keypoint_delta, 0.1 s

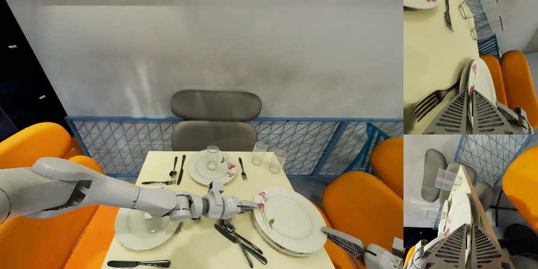R 463 644 282, -48 43 77, 42 88 -23, 9. L 222 645 382, 88 42 23, 46 -88 -13, 10. Base. Camera 692, 0 58 82, 100 0 0

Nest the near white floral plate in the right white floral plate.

R500500500503504500499496502 L500500500498505500503496499 B500500500
